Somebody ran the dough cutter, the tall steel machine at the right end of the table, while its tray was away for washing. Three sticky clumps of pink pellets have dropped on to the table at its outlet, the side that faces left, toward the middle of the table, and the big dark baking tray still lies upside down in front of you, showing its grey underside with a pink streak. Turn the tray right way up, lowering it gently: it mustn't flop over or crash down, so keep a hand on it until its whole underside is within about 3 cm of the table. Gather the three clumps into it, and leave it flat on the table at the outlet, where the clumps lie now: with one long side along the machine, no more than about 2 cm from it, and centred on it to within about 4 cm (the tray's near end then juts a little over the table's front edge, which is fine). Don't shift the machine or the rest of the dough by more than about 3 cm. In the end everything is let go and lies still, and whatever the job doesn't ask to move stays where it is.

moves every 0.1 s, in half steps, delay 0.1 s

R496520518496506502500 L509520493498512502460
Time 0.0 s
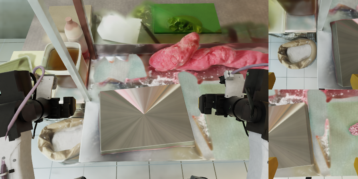C563 R572636307500587550600501498094 L433636305497588548600502501094

R494540539493512507500 L519540484497524506460
R491558555489516509500 L526552480497536508460
R492566565489520511500 L530544481503542510460
R492562567493522509500 L535536489509548509460
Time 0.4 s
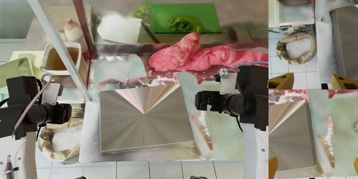C563 R570642311499590545600504494094 L434645301499591541600504493036

R492556567495524509500 L537538493509550509474
R492554569495524509500 L536540495509552509491
R494556569493524509500 L536540497509552509500
R494560567493524509500 L534540497509552507500
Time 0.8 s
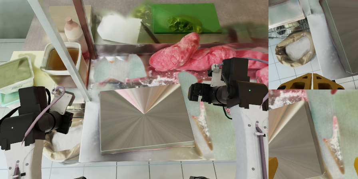C563 R569652321498592539598509484094 L438654298504592538596507472000

R492560567493524509500 L534540497507552507500
R490556565495524509500 L534542497507552507500
R490556567493524509500 L534544499507552507500
R490552569495524509500 L532544499507552507500
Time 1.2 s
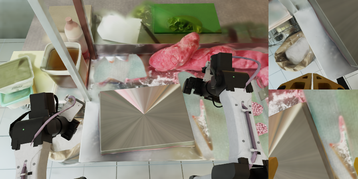C563 R567664330497595531595512473094 L441664296508594534587510452000

R490546571497524508500 L532544499507550505500
R489542573497522508500 L530544501507550505500
R487542574497522508500 L530546499507550505500
R486546572495522509500 L528546501507552505500
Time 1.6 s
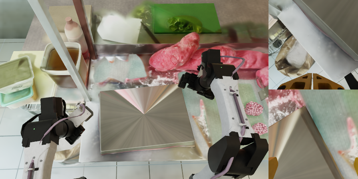C563 R566675341496597525591514460094 L444674294512595528572511432000

R484550568493522511500 L528546501507552505500
R484550566493522511500 L526548504505552506500
R482550566493522513500 L527552506502552504500
R481548558491520513500 L525552506500548504500
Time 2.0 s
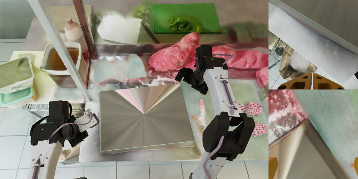C563 R566685351495598521585515450094 L446683293513596525554514417000

R479544550491516513500 L523548506500544502500
R479538536491514511500 L521538506502538502500
R479524516491510509500 L516524505502528500500
R481520510491508509500 L516520505502524498500
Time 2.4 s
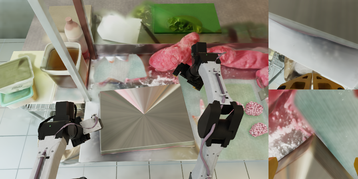C563 R565691360493598521580518443094 L448689294514597522539514409000

R482518506489506509500 L516520501500522498500
R483522508489506507500 L516522499498520498500
R482526502487504507500 L518522496498518498500
R482526498487504507500 L516520497498516498500
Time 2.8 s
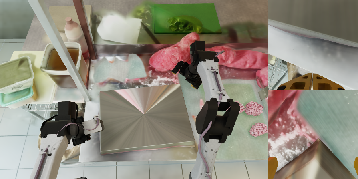C563 R564693363492598521578519440094 L448691294515597521533515407000

R482522498489504507500 L516520497498516498500
R482520500489504507500 L514520497496516498500
R484518499489502507500 L514518495496516498500
R484516495488500505500 L512514495496512496500
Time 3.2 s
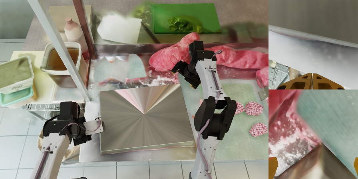C563 R564695365492598520576519438094 L449694295515597520528515405000

R485514487488500505500 L511510493498510496500
R484510483490500505500 L511508493498508496500
R485508485490500505500 L511508493498506496500
R485510485490498505500 L511506493496506496500
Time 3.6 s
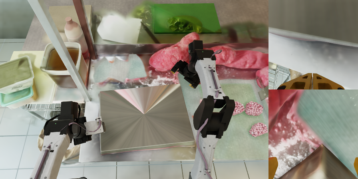C563 R564696365491598519576519437094 L449694295515597520526515405000

R485510487490498505500 L509504493498504496500
R487508489492498503500 L510504495
R491506493 L506502495
R495504494 L504500498
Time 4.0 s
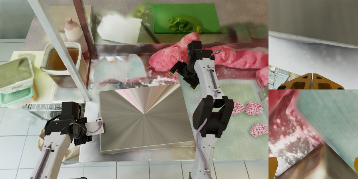C563 R562697364490598515576518437094 L450695294516597518524514404000

hold
hold
hold
hold
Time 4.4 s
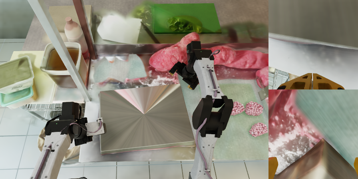C563 R562697363489598515576518437094 L450695294517597518524514404000

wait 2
R500524500 L502520500
R500548498 L504542500
R493566489 L508558503
R487568485 L513562509
R479538486510500499500 L522546520
